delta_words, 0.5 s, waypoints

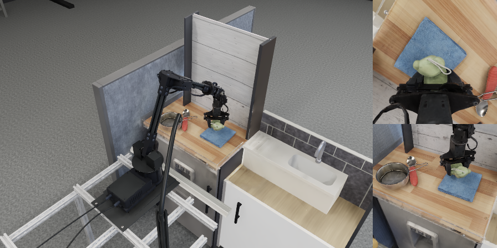R 119 862 1032, 0 100 1, -100 0 2, 41. Camera 902, 0 64 77, 100 0 0

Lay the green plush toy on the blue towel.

R right 3 down 12 near 1 cw 2 close 6
